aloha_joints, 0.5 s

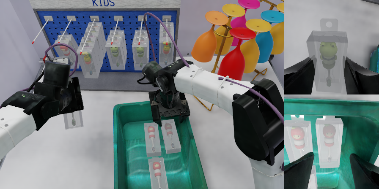R joints 38 118 97 -59 10 29, 326 -63 85, 26 -3 -97, 15 -99 7, 61. L joints -15 70 56 -29 -20 -18, 326 261 185, 75 15 -65, 20 -98 1, 48. Camera -122 -4 751, 65 5 -76, 2 -100 -4
[-0.260, 1.214, 0.975, -0.512, -0.350, -0.322, 0.53, 0.663, 2.055, 1.688, -1.029, 0.176, 0.499, 0.68]

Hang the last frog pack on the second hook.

[-0.026, 1.101, 0.558, 0.352, -0.184, -0.078, 0.39, 0.676, 2.074, 1.626, -0.985, 0.176, 0.513, 0.67]
